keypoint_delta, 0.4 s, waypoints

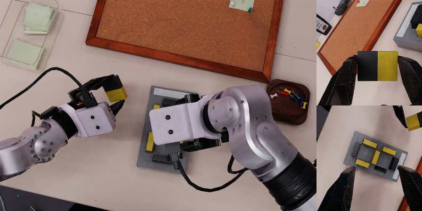R 32 662 126, -46 89 1, -19 -12 97, 51. L -83 751 214, 67 39 63, 37 56 -74, 47. Camera 844, 0 97 24, 100 0 0

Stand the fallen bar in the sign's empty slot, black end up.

R489483502511505497507504506 L504494495532454476565438440
